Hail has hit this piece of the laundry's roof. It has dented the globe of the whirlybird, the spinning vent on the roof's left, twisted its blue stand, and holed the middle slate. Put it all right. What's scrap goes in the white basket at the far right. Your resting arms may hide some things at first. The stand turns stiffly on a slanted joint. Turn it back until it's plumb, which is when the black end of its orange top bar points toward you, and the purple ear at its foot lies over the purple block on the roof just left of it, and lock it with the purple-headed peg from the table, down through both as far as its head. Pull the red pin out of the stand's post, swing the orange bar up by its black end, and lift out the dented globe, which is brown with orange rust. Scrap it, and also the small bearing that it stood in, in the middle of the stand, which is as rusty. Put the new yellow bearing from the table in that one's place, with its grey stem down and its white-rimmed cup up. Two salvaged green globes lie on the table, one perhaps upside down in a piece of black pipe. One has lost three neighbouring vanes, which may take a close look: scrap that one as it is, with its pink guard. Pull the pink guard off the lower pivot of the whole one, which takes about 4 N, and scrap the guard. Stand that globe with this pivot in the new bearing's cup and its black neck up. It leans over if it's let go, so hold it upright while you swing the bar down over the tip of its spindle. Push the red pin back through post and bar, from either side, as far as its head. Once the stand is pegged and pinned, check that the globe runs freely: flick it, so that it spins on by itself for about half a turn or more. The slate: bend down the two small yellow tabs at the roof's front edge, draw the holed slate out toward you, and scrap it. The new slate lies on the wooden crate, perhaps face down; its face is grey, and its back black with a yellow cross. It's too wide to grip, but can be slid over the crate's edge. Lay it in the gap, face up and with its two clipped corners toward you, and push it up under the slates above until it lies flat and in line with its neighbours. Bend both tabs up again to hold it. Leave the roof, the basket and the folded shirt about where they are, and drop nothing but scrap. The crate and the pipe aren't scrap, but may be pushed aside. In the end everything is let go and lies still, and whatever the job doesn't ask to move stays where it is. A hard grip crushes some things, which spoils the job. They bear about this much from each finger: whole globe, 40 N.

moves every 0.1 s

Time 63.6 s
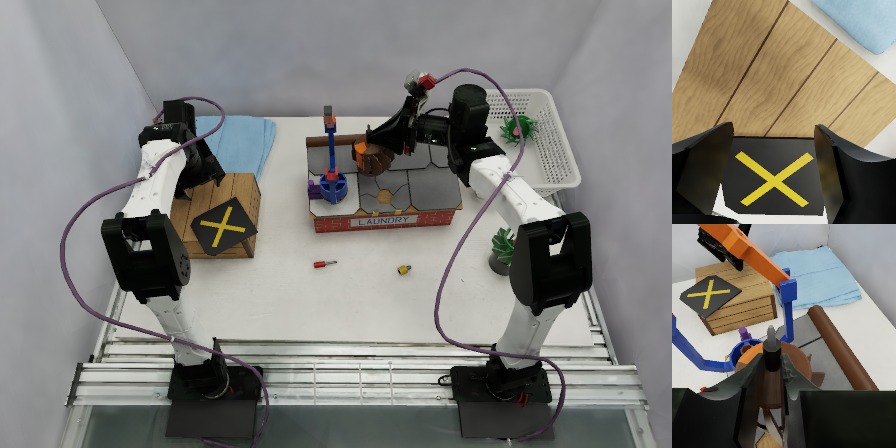C560 R515661404405505530531510595014 L411703398477591536584500555069

R577461523493506500490
R577482525491508500490
R576500528488508500490
R575517530488509500490
R575523530489510500490
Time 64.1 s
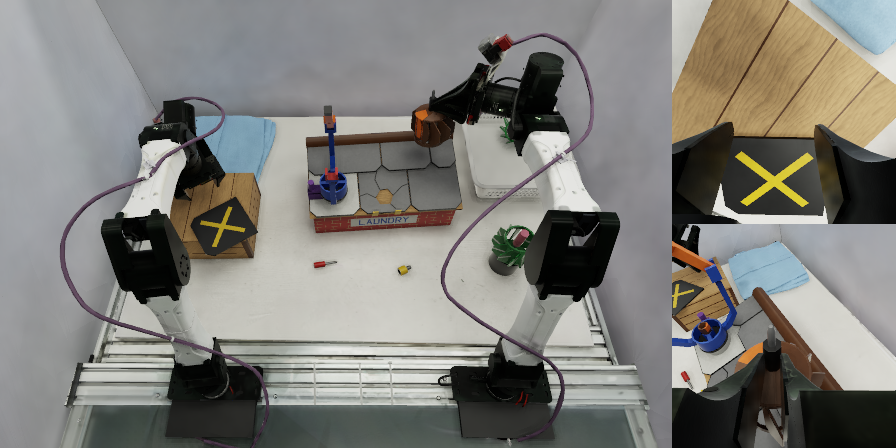C560 R546655416410507544544516588014 L411703398477591536584500555069

R574526527491511500490
R573524525494511500490
R571527524497510500490
R570531524499510499490
R566539523500510499490
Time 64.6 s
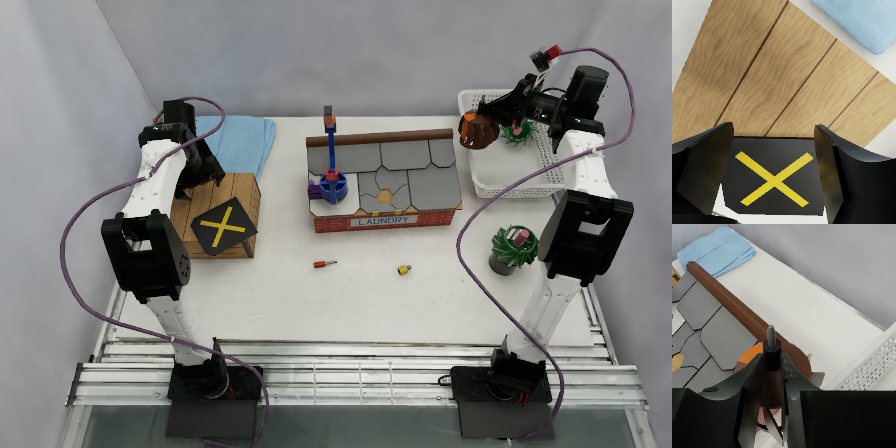C560 R580672428422513561562527574014 L411703398477591536584500555069

R562544524501510498490
R555549524504509496490
R550554526505509495490
R538555524506508494490
R528554522506507494490
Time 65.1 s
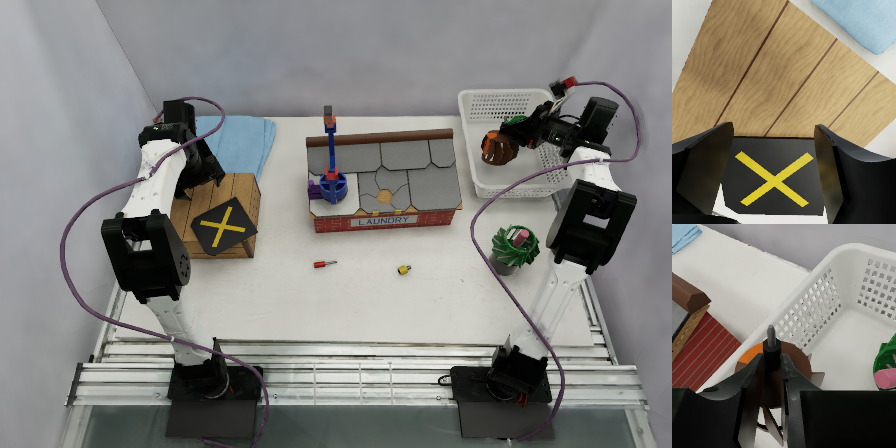C560 R599695435430516570571529564014 L411703398477591536584500555069

R516542516505504495490
R508532511504502496490
R504515507504501497490
R502503504505500497490
R501496502504500497490
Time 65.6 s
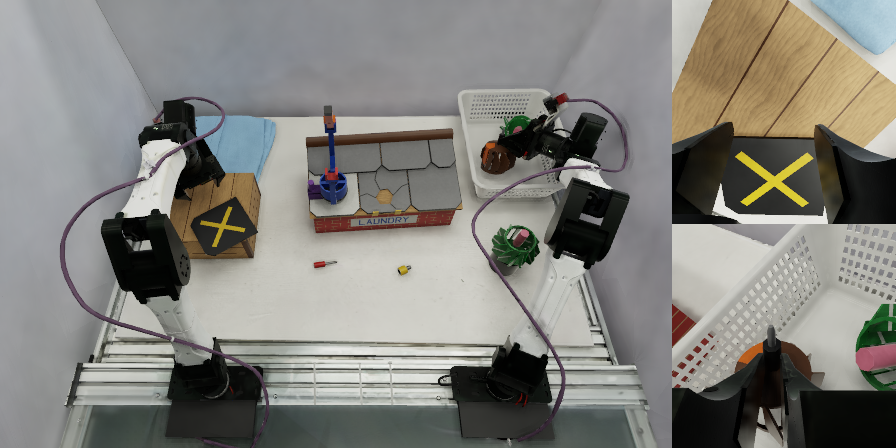C560 R603709439434517573575526561014 L411703398477591536584500555069

R501495501504499498490
R500497501503499498490
R500496500
R499497500
R499498499
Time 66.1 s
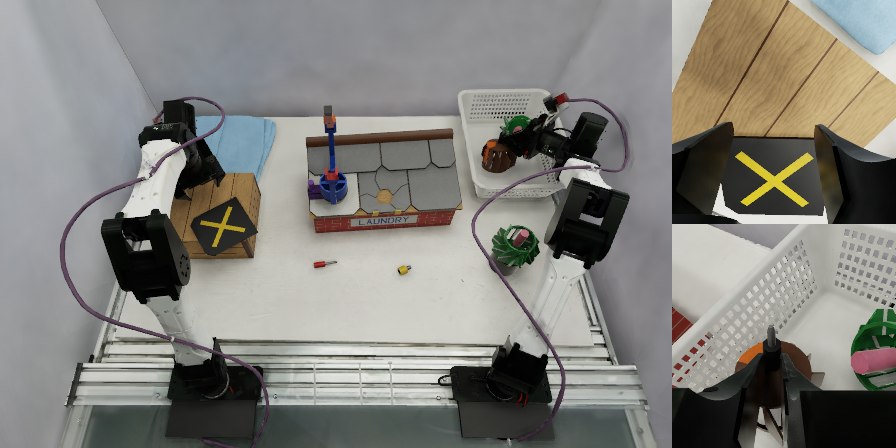C560 R603709439434517574575524562014 L411703398477591536584500555069

R499498499
R499498499
R499497499
R499497499
R499497499
R499497499
R499497499
R499497500
R500497500
